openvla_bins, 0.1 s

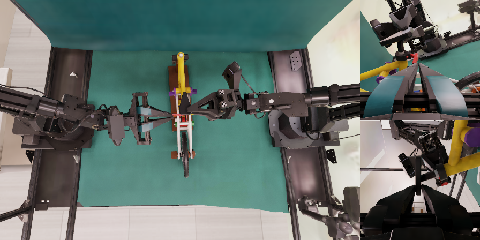R 30 -26 499, -99 11 -7, -4 22 97, 8. L -30 -9 542, 100 -4 3, 4 98 18, 0. Camera 793, 2 -22 -97

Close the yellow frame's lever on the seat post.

128 128 128 128 128 128 0 128 126 128 128 128 128 0
